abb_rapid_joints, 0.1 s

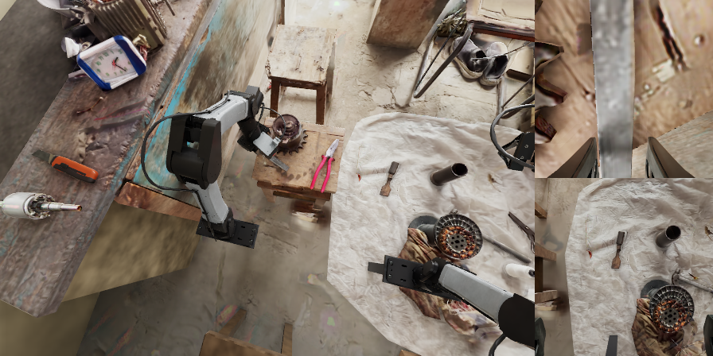R joints -12 77 99 -84 -5 -11, 276 -352 311, 49 -1 -87, 0 -100 2, 98. L joints -3 109 70 -57 9 113, 309 269 21, -10 -15 -98, -90 44 3, 31. Camera -16 73 786, 27 17 -95, 23 -97 -11
T_ROB_R: MoveAbsJ [-12.1,76.7,99.0,-83.6,-5.3,-11.1], vmax, fine, tool0;
T_ROB_R: g_MoveTo 98.2;
T_ROB_L: MoveAbsJ [-3.0,108.7,69.8,-56.6,8.7,113.4], vmax, fine, tool0;
T_ROB_L: g_MoveTo 31.4;

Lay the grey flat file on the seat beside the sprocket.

T_ROB_L: MoveAbsJ [-2.1,105.4,79.1,-67.9,8.6,111.3], vmax, fine, tool0;
T_ROB_L: g_MoveTo 32.8;
